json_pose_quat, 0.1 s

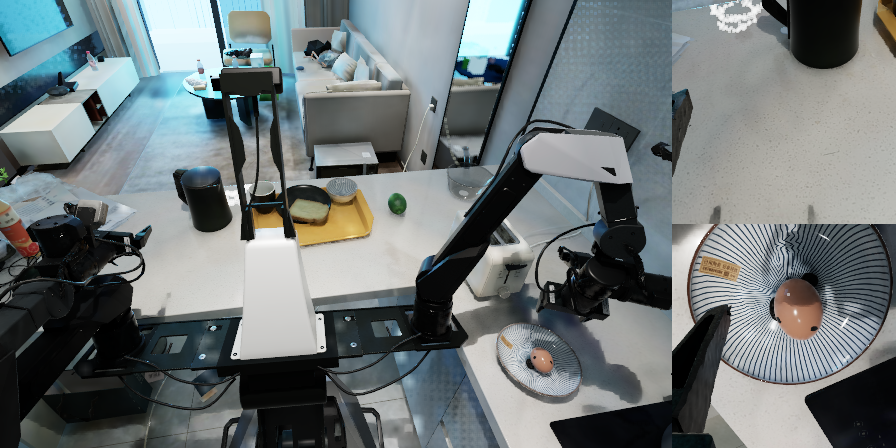R -62 -601 161, 20 -17 -96, -41 -91 7, 75. L 148 329 282, 97 -3 -24, -6 -99 -11, 101. Camera -445 -89 777, 75 -6 -65, -8 -100 1
{"right": {"position": [-0.062, -0.601, 0.161], "rotation": [0.062, 0.969, -0.206, 0.118], "gripper": 0.075}, "left": {"position": [0.148, 0.329, 0.282], "rotation": [0.028, -0.787, 0.057, -0.614], "gripper": 0.101}}

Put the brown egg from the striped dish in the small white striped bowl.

{"right": {"position": [-0.075, -0.602, 0.144], "rotation": [0.049, 0.966, -0.217, 0.132], "gripper": 0.074}}
